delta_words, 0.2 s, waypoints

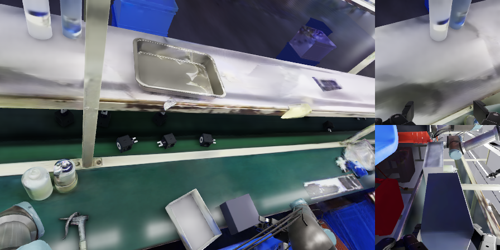R 710 881 248, -95 6 30, -6 -100 1, 72. L -344 386 405, 6 88 46, 100 -3 -9, 88. Camera 949, 30 74 60, 93 -38 0

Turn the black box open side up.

R left 16 up 79 away 52 tipnear 2 ccw 1 tipright 21 close 40 L open 1
